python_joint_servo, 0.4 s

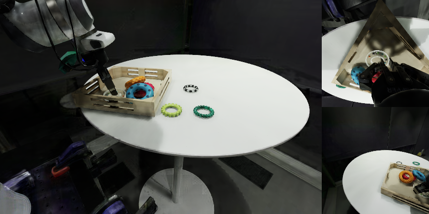R joints 27 2 4 -152 -39 160 83, 393 231 17, 24 -7 -97, 27 96 0, 24. Camera 167 -317 291, 55 64 -53, 75 -66 -2
arm.servo_j([0.468, 0.030, 0.067, -2.660, -0.673, 2.791, 1.447])
arm.gripper.move(0.024)

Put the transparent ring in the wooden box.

arm.servo_j([0.472, 0.018, 0.067, -2.669, -0.664, 2.789, 1.437])
arm.gripper.move(0.000)
